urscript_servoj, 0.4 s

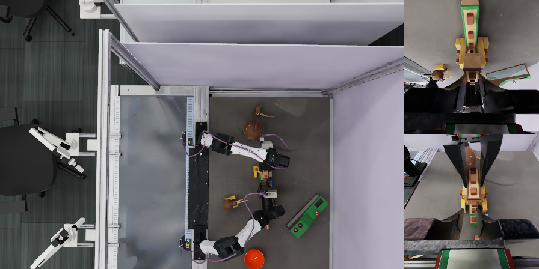R joints 32 117 75 9 -59 -28, 354 66 104, -8 96 -28, 100 7 -4, 31. L joints -15 107 93 -70 13 -109, 359 141 130, 2 -24 -97, 100 7 1, 31. Camera 56 289 2009, -3 2 -100, 100 1 -3
servoj([0.5510, 2.0494, 1.3174, 0.1500, -1.0229, -0.4894]) # right
rq_move(166) # right
servoj([-0.2642, 1.8745, 1.6203, -1.2202, 0.2219, -1.9044]) # left
rq_move(166) # left

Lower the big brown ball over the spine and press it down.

servoj([0.5514, 2.0475, 1.3514, 0.1699, -1.0232, -0.4901]) # right
rq_move(167) # right
rq_move(255) # left
